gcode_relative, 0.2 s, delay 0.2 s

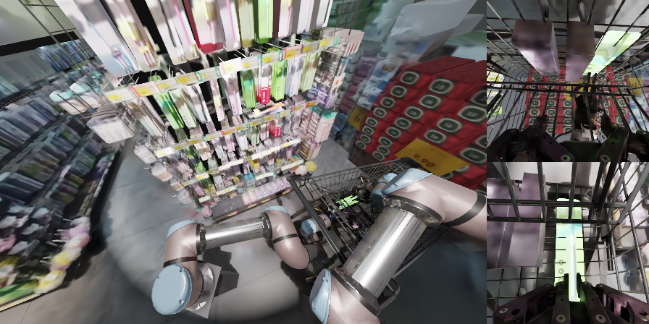R 682 -534 521, 4 20 -98, 84 52 14, 14. L 537 -441 621, 53 -84 -8, 84 54 0, 88. Camera 106 19 1564, 59 25 -77, 24 -96 -13

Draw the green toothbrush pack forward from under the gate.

T1 G91 G1 X1.9 Y-4.7 Z0.7 A0.0 B0.0 C0.0 S0.0
